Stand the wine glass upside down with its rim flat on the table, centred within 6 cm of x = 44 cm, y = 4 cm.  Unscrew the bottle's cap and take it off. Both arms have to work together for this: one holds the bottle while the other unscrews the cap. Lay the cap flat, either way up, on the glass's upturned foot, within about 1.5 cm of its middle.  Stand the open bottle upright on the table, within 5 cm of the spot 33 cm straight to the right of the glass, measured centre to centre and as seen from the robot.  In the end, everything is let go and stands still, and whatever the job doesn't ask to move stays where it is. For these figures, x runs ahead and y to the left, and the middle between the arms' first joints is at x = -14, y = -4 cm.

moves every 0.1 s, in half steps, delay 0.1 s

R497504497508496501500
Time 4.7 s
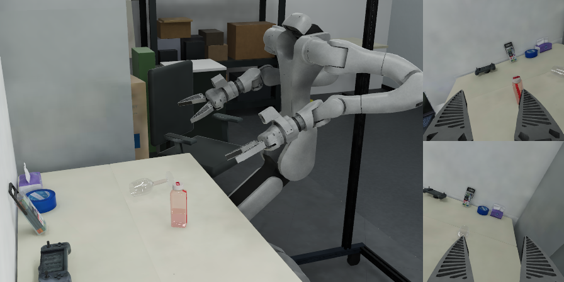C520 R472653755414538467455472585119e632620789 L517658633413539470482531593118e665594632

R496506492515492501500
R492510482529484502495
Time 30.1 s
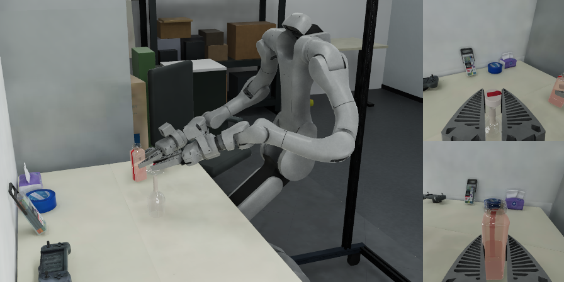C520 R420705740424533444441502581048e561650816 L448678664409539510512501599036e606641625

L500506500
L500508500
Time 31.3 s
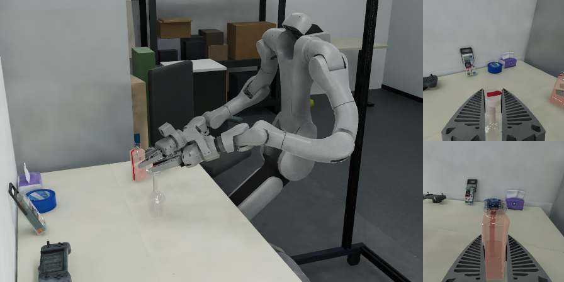C520 R420705740424533444441502581048e561650816 L448679664409539510512501599036e606641625

hold
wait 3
R502500501500500500514 L500500500499500502514
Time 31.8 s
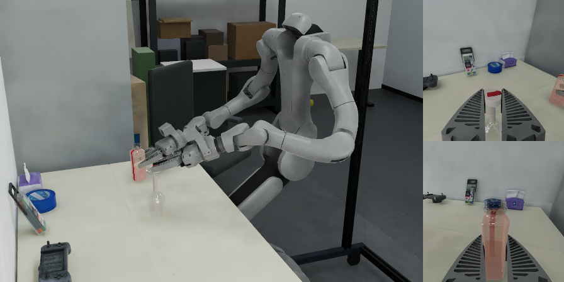C520 R420705740424533444441502581048e561650816 L448679664409539510512501599036e606641625

R504498501 L503498499
R517494512500500500523 L515488499500500500521
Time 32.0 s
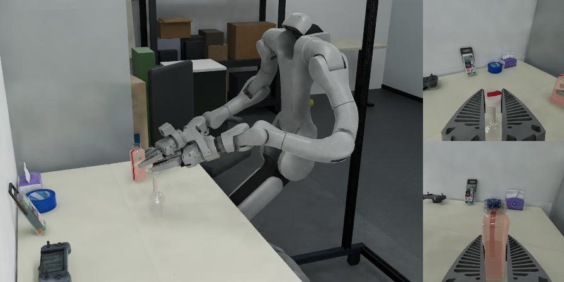C520 R421705739424532444441502581057e562650817 L448679664409539510512501599045e606641625

R528490523500500500514 L526476499500500500512
R544486537501502498515 L543470498500500500514
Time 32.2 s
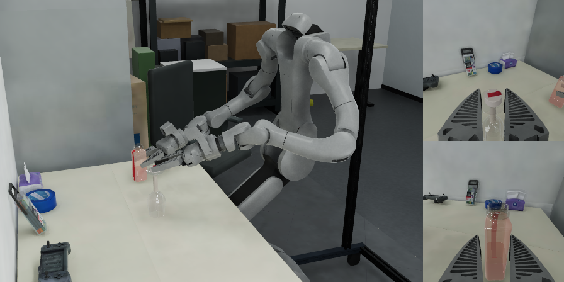C520 R423703741424532443441501580069e564648819 L450676663408539510511501599055e609640625

R558484546501502498510 L554464498500500500511
R566488547501500498511 L557466501500502500513
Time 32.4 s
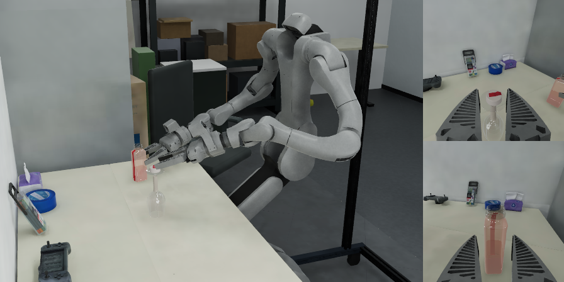C520 R428700745424532444441501581078e568646823 L455672662408538510511501599064e613638624

R565490545499502497507 L555468501500502500509
R547494534499502497506 L542480502501502498508
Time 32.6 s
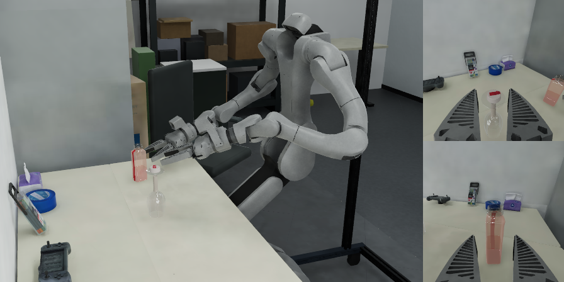C520 R434698749423531444441501581083e573642827 L460667662408538510511501599071e618636623

R532498522 L528490504499502497505
R514498514 L514496503
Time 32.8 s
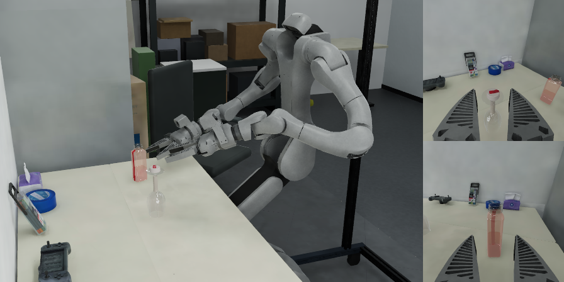C520 R437698751424532444441502581086e576640829 L463666662408539511512501599074e620634622

R506500508 L506500502
R499500508
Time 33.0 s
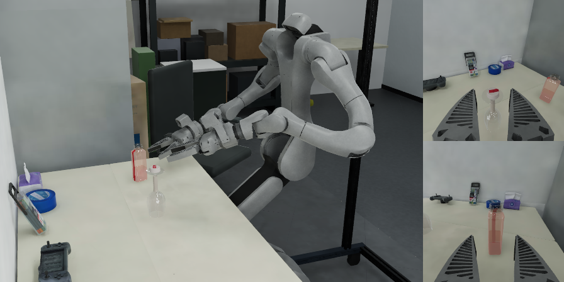C520 R438698751424532444441502581086e577640829 L464666662409539511512501599074e621634622

R497498508
R497500508
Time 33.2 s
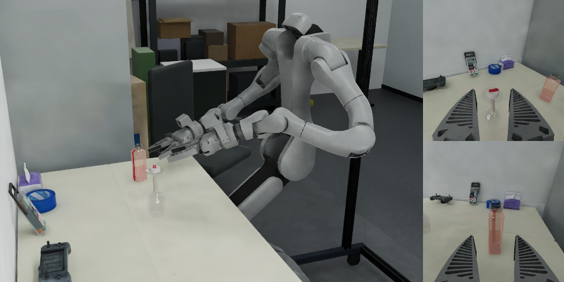C520 R438698751424532444441502581086e577640829 L464666662409539511512501599074e621634622

R497500508
R499500504
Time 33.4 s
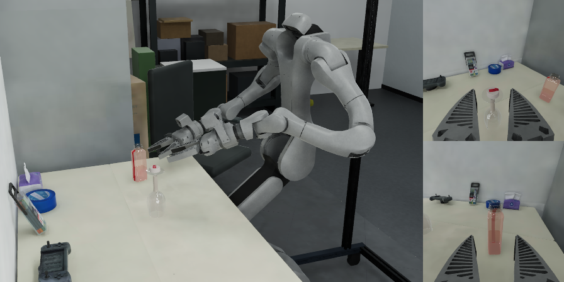C520 R438698751424532444441502581086e577640829 L464667662409539511512501599074e621634622

hold
hold
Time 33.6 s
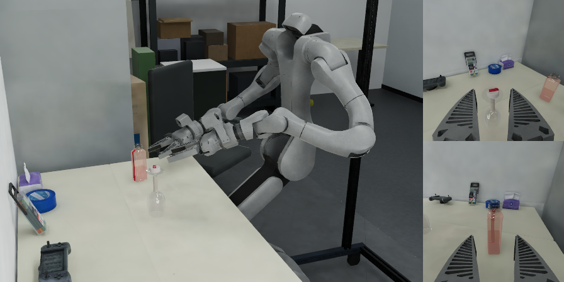C520 R438698751424532444442502581086e577640829 L464667662409539511512501599074e621634622

hold
hold
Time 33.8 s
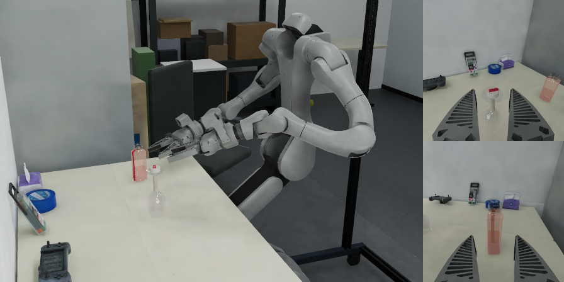C520 R438698751424532444442502581086e577640829 L464667662409539511512501599074e621634622

hold
hold
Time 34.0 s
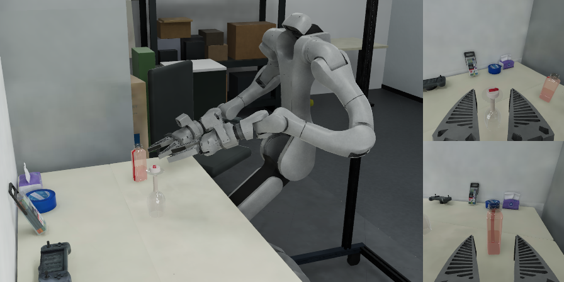C520 R438698751424532444442502581086e577640829 L464667662409539511512501599074e621634622

hold
hold
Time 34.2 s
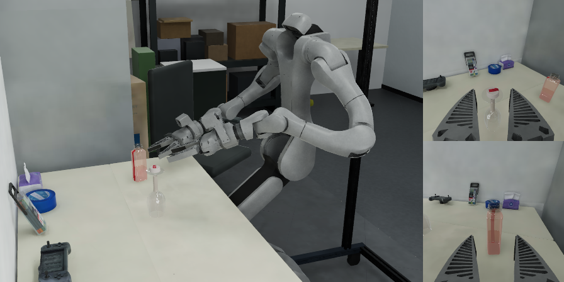C520 R438698751424532444442502581086e577640829 L464666662409539511512501599074e621634622

hold
hold
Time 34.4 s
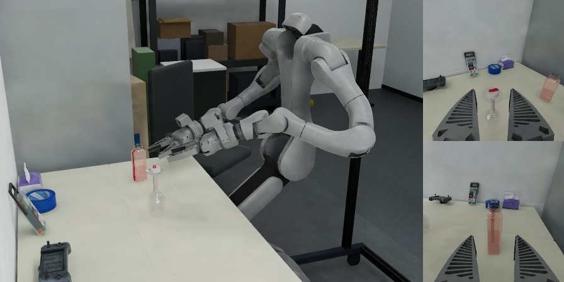C520 R438698752424532444442502581086e577640829 L464666662409539511512501599074e621634622

hold
hold
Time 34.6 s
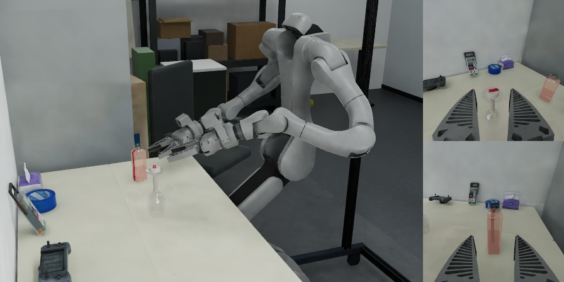C520 R438698752424532444442502581086e577640829 L464666662409539511512501599074e621634622

hold
hold
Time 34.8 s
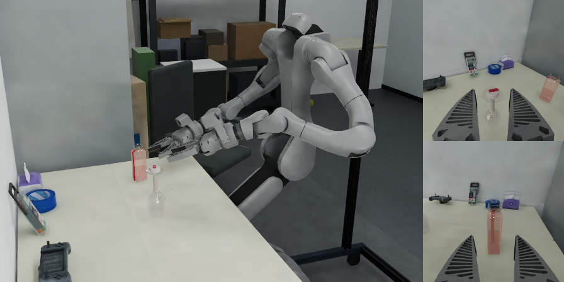C520 R438698752424532444442502581086e577640829 L464666662409539511512501599074e621634622

done
